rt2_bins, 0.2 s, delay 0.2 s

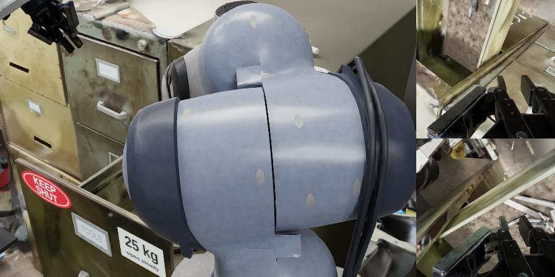R 333 -176 1378, 25 1 -97, -79 58 -20, 22. L 366 346 1481, 31 -45 -84, -30 79 -53, 26. Camera -412 -583 1983, 69 48 -55, 57 -82 0

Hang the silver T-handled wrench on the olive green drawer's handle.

0 128 146 114 125 132 145 193 129 120 127 117 137 132 179
